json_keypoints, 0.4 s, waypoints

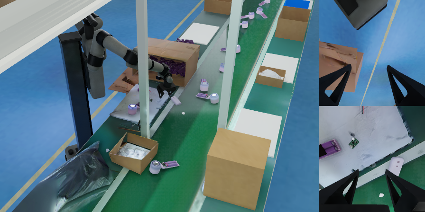R 429 -251 58, -10 18 -98, 98 17 -7, 69. L 111 421 7, 0 1 -100, -82 57 0, 89. Base. Camera -435 -2118 1449, 33 74 -58, 91 -40 0
{"right": {"points": [441.1, -272.8, 175.9, 385.9, -258.6, 61.4, 473.0, -243.6, 55.5]}, "left": {"points": [110.7, 420.1, 127.3, 66.3, 452.3, 7.5, 155.5, 389.9, 7.1]}, "base": [0.0, 0.0, 0.000]}

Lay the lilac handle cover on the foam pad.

{"right": {"points": [496.6, -253.8, 176.2, 452.7, -257.6, 56.5, 539.0, -253.8, 55.9]}, "left": {"points": [110.5, 420.1, 127.0, 66.2, 452.4, 7.2, 155.3, 389.9, 6.9]}}
